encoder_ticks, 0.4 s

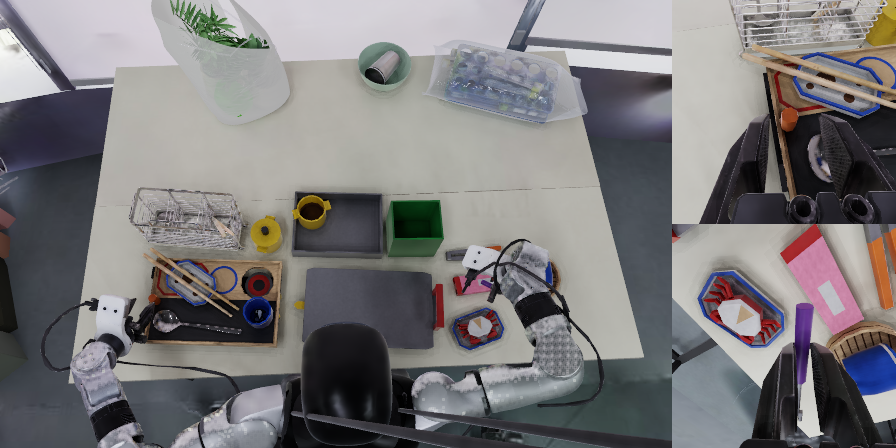R joints -99 -99 100 -7 28 39 69, 224 -315 104, -1 -2 -100, 88 -48 1, 9. L joints 41 71 45 7 -57 20 -48, 211 388 111, 77 -20 -61, -24 -97 2, 34. Camera -26 20 1103, 37 -1 -93, -3 -100 0
925,925,3186,1971,2365,2497,2836,9,2515,2850,2560,2129,1399,2274,1500,34

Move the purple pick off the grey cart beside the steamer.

1018,879,3233,2027,2464,2462,2715,0,2515,2850,2560,2129,1399,2274,1500,34
